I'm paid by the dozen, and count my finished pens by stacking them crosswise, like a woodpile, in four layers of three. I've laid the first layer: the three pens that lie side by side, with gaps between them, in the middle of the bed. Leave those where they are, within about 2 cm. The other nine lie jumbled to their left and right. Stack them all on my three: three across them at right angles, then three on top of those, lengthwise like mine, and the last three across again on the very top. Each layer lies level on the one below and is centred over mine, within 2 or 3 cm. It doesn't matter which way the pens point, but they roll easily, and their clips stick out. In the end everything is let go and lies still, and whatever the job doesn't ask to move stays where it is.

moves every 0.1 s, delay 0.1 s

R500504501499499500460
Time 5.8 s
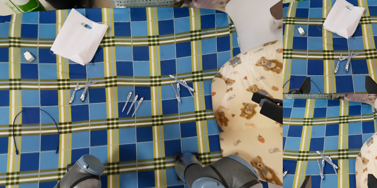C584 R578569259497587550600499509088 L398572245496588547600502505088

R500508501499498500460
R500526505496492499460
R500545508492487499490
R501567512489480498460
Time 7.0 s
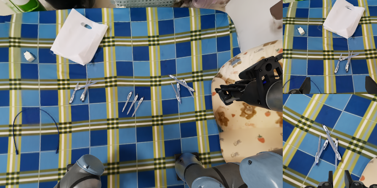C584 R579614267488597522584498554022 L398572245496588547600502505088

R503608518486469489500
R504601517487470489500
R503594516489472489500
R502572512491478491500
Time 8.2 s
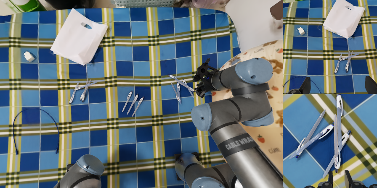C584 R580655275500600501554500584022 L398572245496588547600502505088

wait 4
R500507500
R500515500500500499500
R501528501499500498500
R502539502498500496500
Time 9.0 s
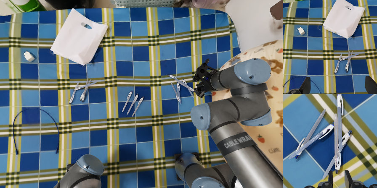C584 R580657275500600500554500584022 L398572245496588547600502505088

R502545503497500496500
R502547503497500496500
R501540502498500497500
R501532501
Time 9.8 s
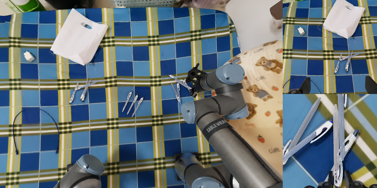C584 R581674276504600498554500584022 L398572245496588547600502505088

R499503500500500500478
R499501500500500500478
R499498501500500500478
R499496501
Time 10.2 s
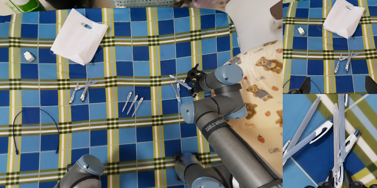C584 R581675275504600498554500584018 L398572245496588547600502505088

R498488500500500500487 L501504501499502500460
R496479500500500500487 L501507503499503500460
R481471496501500500487 L504525509496511500460
R467466492 L506542516493518500490
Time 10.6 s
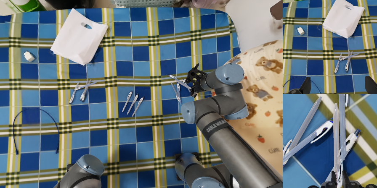C584 R581673275504600497554500584014 L398572246497589546600502503080

R443466485501499500490 L509564524489528501460
R425468479 L512580530487535501464
R410477474501497501490 L514591534485540503475
R402485470501497501490 L515598536484543504475
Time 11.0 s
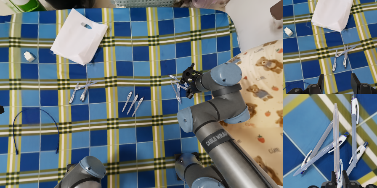C584 R569665272504600498554500584014 L400586251505592539599502483040

R398491468501496502490 L516601536484544506488
R396495467501496502490 L516602537484545507500
R394497467501496502490 L516603537485545509500
R394498467501497502490 L516603537486545510500
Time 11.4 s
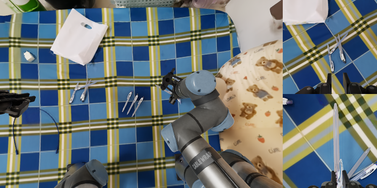C584 R545662266503600499551500586014 L403609260512597523586501449022

R393498467501497502490 L516603537487545511500
R393499467501497502490 L515604537488546512500
R399498470501497502490 L514597535489543512500
R406499471501497502490 L513590533491540512500
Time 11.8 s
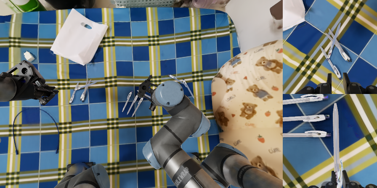C584 R519662258502600499549500587014 L407634269509599508561501421022

R427499478501497501490 L510570525494530510500
R446499483 L507551519496522507500
R466499490 L504531512498514505500
R480499495 L503518507499508503500
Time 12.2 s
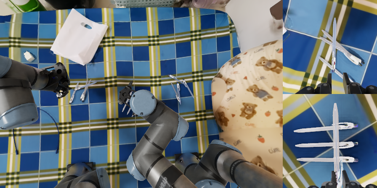C584 R501662252501600500547500588014 L409652275502600500537500407022

R489499498 L501509504499504501500
R494499499 L501504502
R497498500 L500502501
R498499500
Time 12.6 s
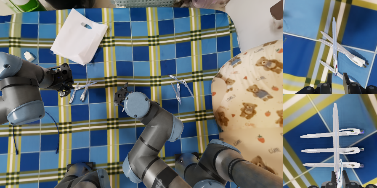C584 R497662251501600500547500588014 L410655276500600499532499405022

hold
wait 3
R503505500 L503504501
R504511499 L506507502
R509520498 L519511506
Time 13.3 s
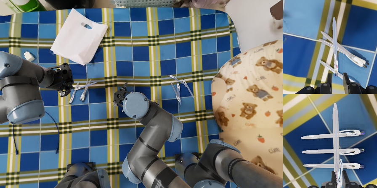C584 R497662251500600501547499588014 L410655277500600499532499405022

R514529496 L531513511500499501500
R516533496 L545524515
R516534495 L554534519500498502500
R512530496 L551540518
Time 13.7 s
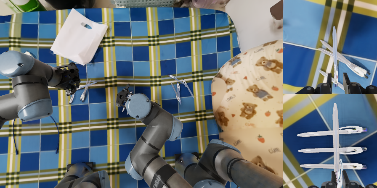C584 R499668251500600501547499588014 L416659279500600499532499405022

R509526497 L545544516
R506520498 L531538511
R504515499 L520531507
R503510500 L511522504
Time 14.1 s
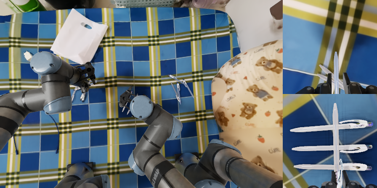C584 R501674250500600501547499588014 L427669283499600499533499406022

R502507500 L505515501
R502504500500500500514 L503510500
R502502500500500500508 L501506500
R502498500500500500508 L501504500500500500478
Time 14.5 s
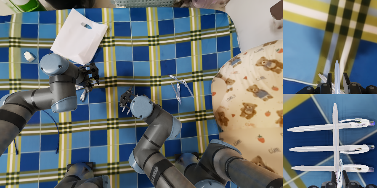C584 R501676250500600501547499588014 L429673283499600499534499406022

R502495500500500500508 L500502500500500500478
R503483500 L500499499500500500478
R505471500 L500497499
R519459503500504501500 L501489499500500500493
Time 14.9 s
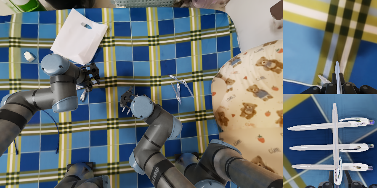C584 R502675250501600500547499588021 L429673283499600499533499406007

R534451506500508501500 L503481498500500500493
R558452510500520501500 L514474492500494500493
R578455512500531500500 L525469486500488500493
R593467514500543500500 L544469476500469500493
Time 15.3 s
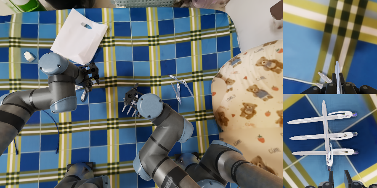C584 R509664251500600501553499585021 L430670282499600498535499406007

R604479515500551500500 L558471467501452500493
R609488515500556500500 L570479460501435500493
R611494516500558500500 L577486456501423500493
R605497514500556500500 L580492453501416500493
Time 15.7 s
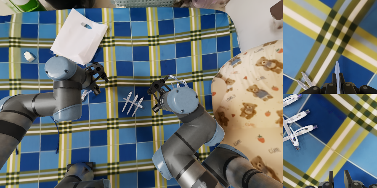C584 R533658255500600501581500558021 L443663276499600499564499423007

R598499513500552500500 L584496451501410499493
R576500509500541500500 L588498449501405499493
R556500506500530500500 L592499446501399499493
R535500503500519500500 L595499445501395500493
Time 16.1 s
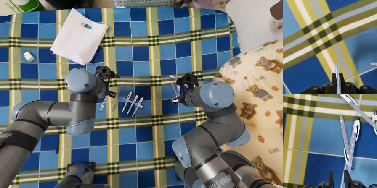C584 R556657259500600500598500519021 L458662267500600499596500471007

R520500502500510500500 L581499453501410500493
R510500501500505500500 L586500450501405500493
R505500500 L586500450501405500493
R502500500 L585500450501405500493
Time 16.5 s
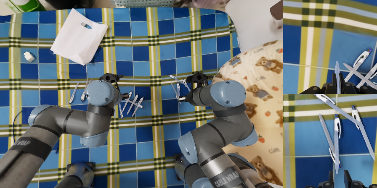C584 R562657259500600500600500507021 L473662258500600499596500527007

L574500456501418500493
L562500463501431500493
L547500471500448500493
L532500480500464500493
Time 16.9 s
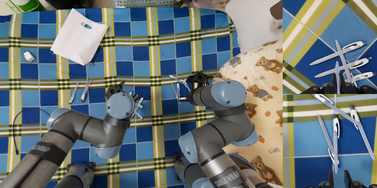C584 R563657259500600500600500506021 L488662250500600500567500574007

L519499488500479500493
L509500494500489500493
L504500497500495500493
L502500499
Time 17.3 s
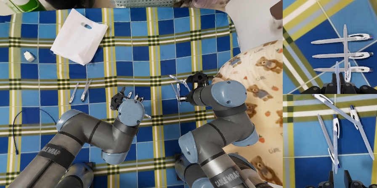C584 R563657259500600500600500506021 L494662246500600500548500588007

hold
hold
hold
hold
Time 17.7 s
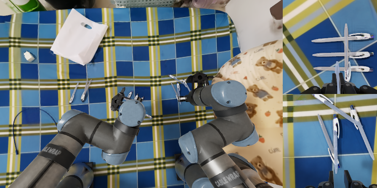C584 R563657259500600500600500506021 L494662246500600500547500588007

hold
R500507499499500500500 L496505502
R500514499 L492511504
R500527497495500500500 L477520512
R500537495493500500500 L462528519
R501542495492500500500 L457531522
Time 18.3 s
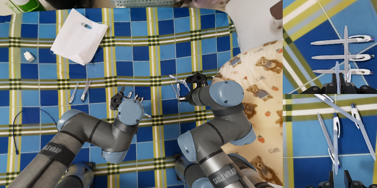C584 R563660259501600499600499507021 L492664247500600500547500588007

R501544494491500499500 L455533523
R501538496493500499500 L466529517
R500531497495500500500 L477525511
R500522498 L486519506
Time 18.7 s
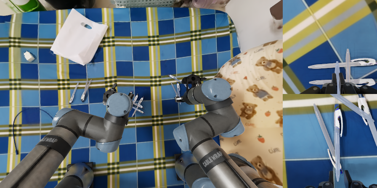C584 R563670258501600492600499507021 L483671252500600500547500588007

R500516499 L493514503
R500510500 L496509501
R501506500 L498506500
R501504500500500500479 L499504500500499500514
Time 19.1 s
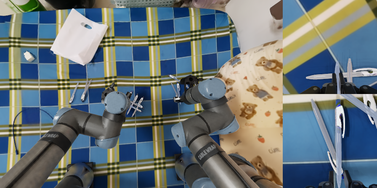C584 R563674257501600491600500507021 L480675254500600500547500588007

R501502500500500500479 L499502500500499500508
R500499500500500500479 L499498500500499500508
R500497500 L499494500500500500508
R499488500500501500493 L497482500
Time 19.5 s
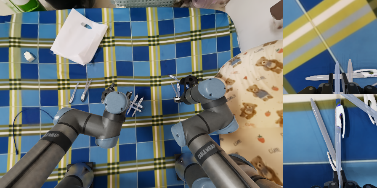C584 R563675257501600491600500507007 L480675254500600500546500589016

R497480500500501500493 L495469500
R482471499501506500493 L479457502500505500507
R467466497501511500493 L463449503500509500507
R444466494502528500493 L437450505500522500507
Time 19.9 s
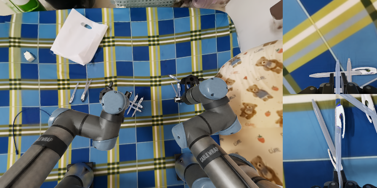C584 R562671257501600490600500505007 L478669254500600500547500588015

R426468491502543500493 L415453506500535500507
R412477489503559499493 L399466506500547500500
R403484487503570499493 L388478506500556500500
R398490486503577498493 L383488506500562500500
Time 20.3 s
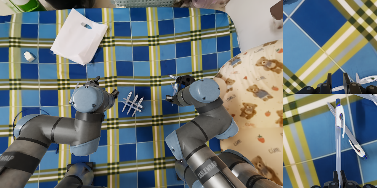C584 R546664255499600492597499475007 L460658256500600500568500573022

R393494486503583498493 L380494506500566500500
R388496485503588498493 L376497506500569500500
R383498484503593497493 L372498506500571500500
R377499483503598496493 L375499506500570500500
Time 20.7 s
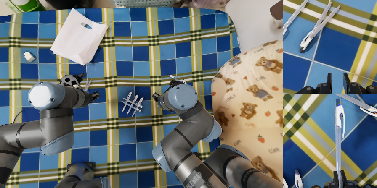C584 R527662253497600495571499430007 L435656258500600500594500535022

R371499481502603496493 L378499506500568500500
R372499481502602496493 L398499504500557500500
R372499480501601496493 L418499503500546500500
R388500482501589497493 L443500502500532500500
